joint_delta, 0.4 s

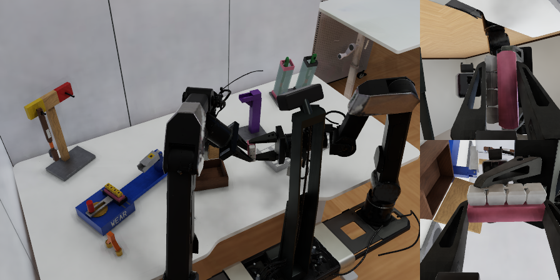R joints 51 95 -18 -72 17 -99, 204 -5 155, 37 92 -9, -7 12 99, 64. L joints -39 116 -103 66 -47 -93, 207 8 142, -38 -65 -66, 79 -60 13, 30. Camera -504 504 922, 68 -36 -65, -48 -88 -1

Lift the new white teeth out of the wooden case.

R500500500500500500489 L500500500500500500520
